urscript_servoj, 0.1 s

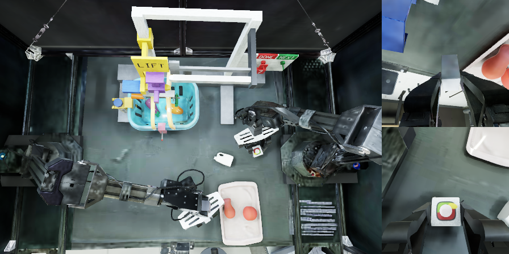R joints -33 8 44 22 68 25, 33 -275 45, -54 -21 -81, -34 94 -2, 36. L joints -13 40 -20 -21 54 -126, -197 -78 67, -36 -21 -91, 52 -85 -1, 20. Camera 1 -1 899, 14 -3 -99, 0 -100 3
servoj([-0.5780, 0.1427, 0.7756, 0.3809, 1.1875, 0.4307]) # right
rq_move(103) # right
servoj([-0.2296, 0.6946, -0.3413, -0.3727, 0.9445, -2.1931]) # left
rq_move(169) # left

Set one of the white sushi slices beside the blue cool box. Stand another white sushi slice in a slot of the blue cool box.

servoj([-0.3925, 0.0422, 0.7275, 0.2363, 1.1777, 0.5676]) # right
rq_move(255) # right
servoj([-0.2277, 0.5768, -0.2684, -0.4587, 1.0588, -2.1441]) # left
rq_move(255) # left
